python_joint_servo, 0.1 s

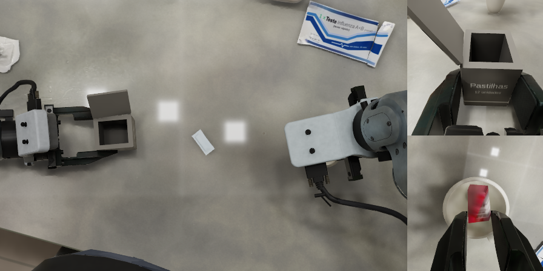R joints -81 -69 76 -2 11 5 72, 264 -156 73, -9 16 -98, 88 47 -1, 20. L joints -5 64 -43 13 -46 -44 -44, 187 116 27, 37 -90 -22, -92 -38 0, 42. Camera 157 8 710, 10 -2 -99, 31 -95 5
right.servo_j([-1.419, -1.212, 1.322, -0.039, 0.198, 0.090, 1.263])
right.gripper.move(0.020)
left.servo_j([-0.094, 1.109, -0.745, 0.221, -0.808, -0.768, -0.766])
left.gripper.move(0.042)

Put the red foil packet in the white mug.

right.servo_j([-1.399, -1.191, 1.343, -0.031, 0.166, 0.088, 1.235])
right.gripper.move(0.012)
left.gripper.move(0.031)
